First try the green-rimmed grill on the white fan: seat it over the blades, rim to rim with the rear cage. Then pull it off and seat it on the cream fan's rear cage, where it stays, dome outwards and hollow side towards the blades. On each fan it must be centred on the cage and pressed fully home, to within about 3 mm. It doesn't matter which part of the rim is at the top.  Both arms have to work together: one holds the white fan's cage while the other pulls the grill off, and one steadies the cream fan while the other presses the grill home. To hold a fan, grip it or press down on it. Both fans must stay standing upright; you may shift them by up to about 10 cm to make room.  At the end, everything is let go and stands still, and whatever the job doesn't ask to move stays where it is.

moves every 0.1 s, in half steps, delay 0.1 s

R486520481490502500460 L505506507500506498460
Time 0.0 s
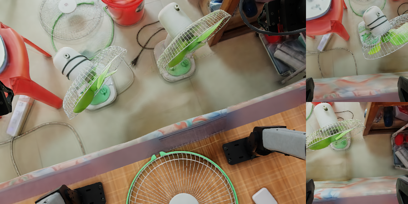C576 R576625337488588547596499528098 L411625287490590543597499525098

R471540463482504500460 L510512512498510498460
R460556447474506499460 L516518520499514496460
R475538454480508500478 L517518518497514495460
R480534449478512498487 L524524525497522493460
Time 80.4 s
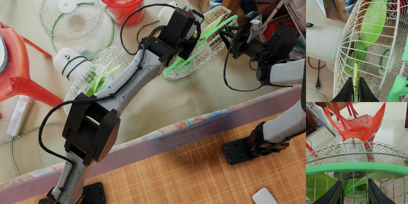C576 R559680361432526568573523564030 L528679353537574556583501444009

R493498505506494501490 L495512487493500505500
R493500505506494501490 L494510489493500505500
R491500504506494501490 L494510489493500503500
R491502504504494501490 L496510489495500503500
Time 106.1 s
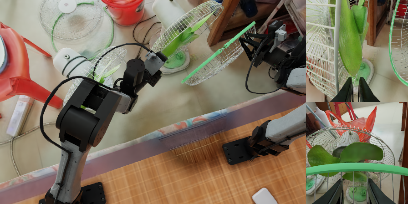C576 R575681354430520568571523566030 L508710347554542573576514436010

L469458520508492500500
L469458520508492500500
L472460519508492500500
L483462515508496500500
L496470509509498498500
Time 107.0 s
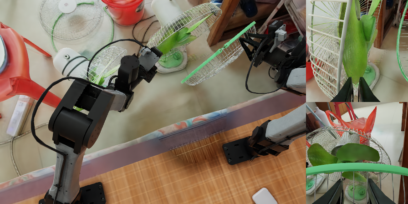C576 R575681355430520569571523566030 L503705350551540576578516439009

L506498499
L506498499
L505500497
L503502496
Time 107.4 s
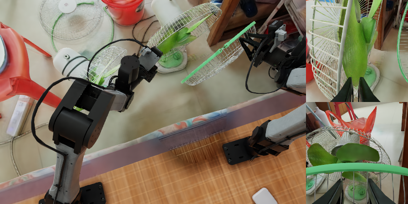C576 R575681355430520569571523566030 L503704350551539577578516440009

L503504496
L501506496
L501506496
L503506496
L502502488
L502498478500500500500
L496488460
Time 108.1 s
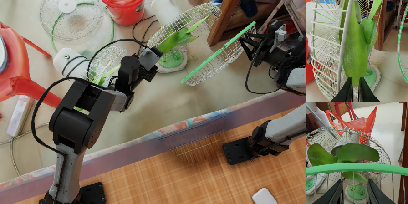C576 R575681355430520569571523566030 L503704350550538577578517440009

L492482447
L486470436
L481462433
L486472448
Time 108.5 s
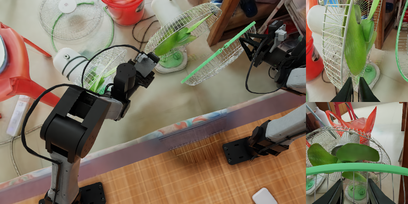C576 R575681355430520569571523566030 L499697341549538579579518442009

R492500500 L499460475492508498500
R482500500500504500490 L511452494488512500500
R482502500 L513464496484512501500
R465504501498508502490 L525460507482516500500
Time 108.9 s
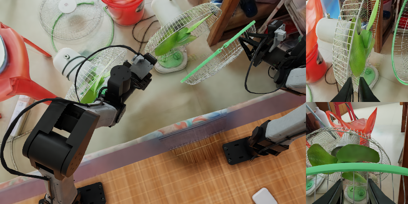C576 R574680355430520569571521567030 L498687339550535579579518442009

R458504504495512503490 L532470515475520501500
R464504507497514504490 L531488510473520503500
R465502511497516504490 L536486511473522505500
R468500518498520502490 L542486513470524506500
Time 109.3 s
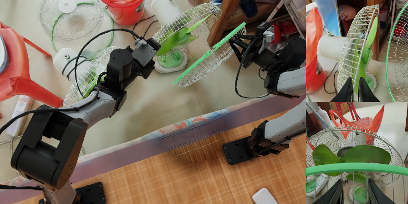C576 R565680354430520569572523566030 L503675345555536575576516437009

R472502519498520502490 L538492512473522505500
R469506520495520503490 L543492519473524505500
R471506525497522504490 L545506521468526506500
R476506526498520502490 L541518520468524508500
